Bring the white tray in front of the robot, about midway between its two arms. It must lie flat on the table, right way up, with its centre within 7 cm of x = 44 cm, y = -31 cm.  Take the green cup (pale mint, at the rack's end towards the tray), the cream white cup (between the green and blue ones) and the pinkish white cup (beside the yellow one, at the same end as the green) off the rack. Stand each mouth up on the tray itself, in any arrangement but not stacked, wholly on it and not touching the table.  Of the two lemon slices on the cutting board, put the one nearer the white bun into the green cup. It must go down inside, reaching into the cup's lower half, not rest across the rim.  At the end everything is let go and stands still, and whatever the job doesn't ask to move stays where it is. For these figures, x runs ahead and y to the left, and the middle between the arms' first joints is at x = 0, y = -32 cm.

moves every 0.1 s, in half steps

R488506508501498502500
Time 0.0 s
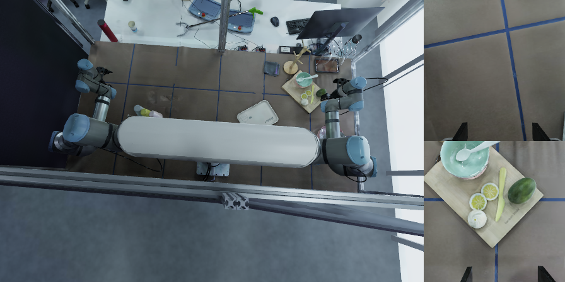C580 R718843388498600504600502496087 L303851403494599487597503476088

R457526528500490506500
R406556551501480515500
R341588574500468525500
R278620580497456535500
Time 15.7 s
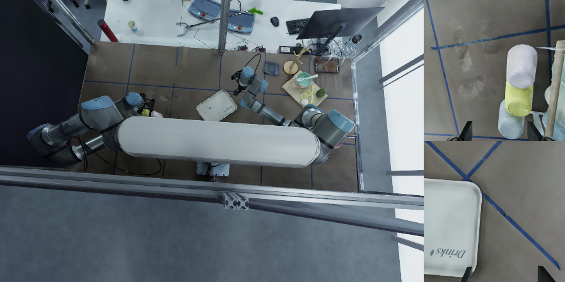C580 R560869414500600500576500565087 L381836372484595526477522405077

L630412434508558491500
L604426445508546491500
L572446463504532494500
L543466477503518497500
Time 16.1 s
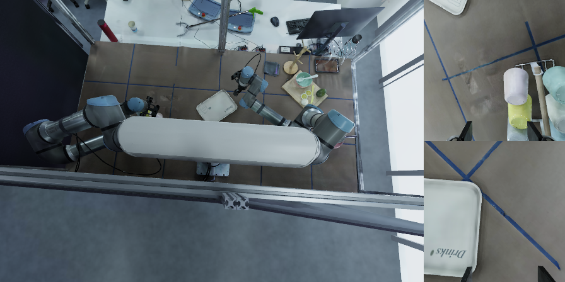C580 R560869414500600500576500565087 L393827365493595531460525412077

L523482488501510497500
L511490494
L505496496
hold
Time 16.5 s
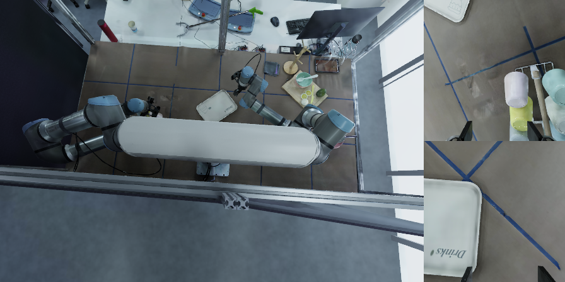C580 R560869414500600500576500565087 L396825364495595532456526414077

hold
hold
L497510492499502503500
L495534472496510508500
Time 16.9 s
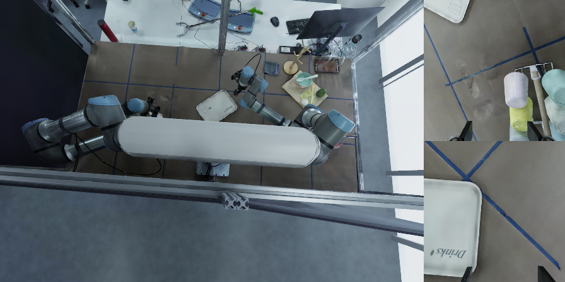C580 R560869414500600500576500565087 L396825364495595532456526414077

L486568441490520514500
L476600407486534520500
L465624379481544524500
L454628361479552526500
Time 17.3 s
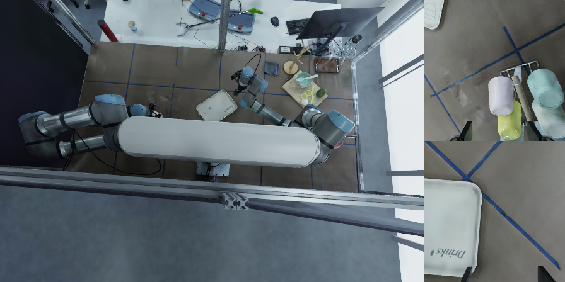C580 R560869414500600500576500565087 L395834356492596528447520418077

L447620359481556524500
L448600372484552520500
L455574401488542515500
L469546435491528511500
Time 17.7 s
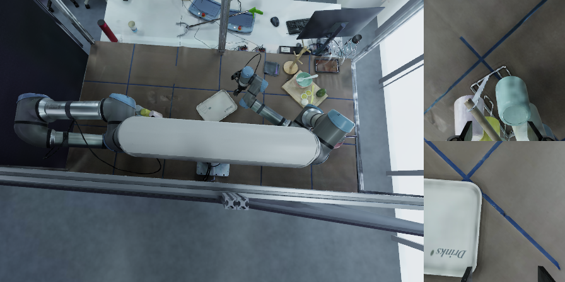C580 R560869414500600500576500565087 L389847340489597523428508431077

L479526463496516506500
L487514481497508503500
L492508490
L494506496
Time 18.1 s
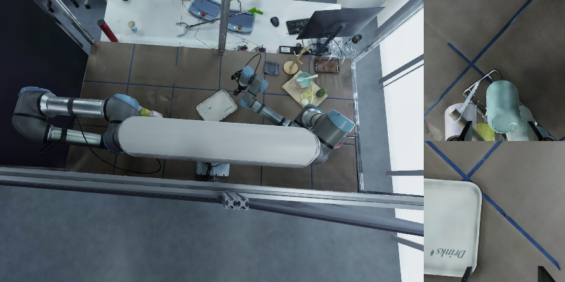C580 R560869414500600500576500565087 L387850335488597521424505436077

L495504498
L496502499
hold
hold
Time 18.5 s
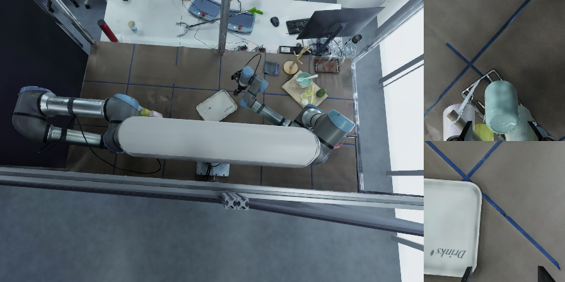C580 R560869414500600500576500565087 L386851335488597521423505436077

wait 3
L497506499502510499500
L493510498502518499500
L489516498502526499500
L486520496502532499500
